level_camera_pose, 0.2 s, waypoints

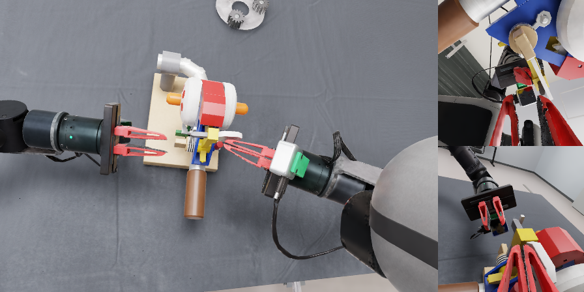R 133 456 166, -92 18 35, 28 -33 90, 0. L 22 502 176, 99 -13 -9, 1 -51 86, 17. Camera 700, 22 92 33, 97 -24 0
R533614292408518535528467590000 L505626294599487491501449586017

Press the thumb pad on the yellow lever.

R534614294409519538530466589000 L505626294599487491501449586018
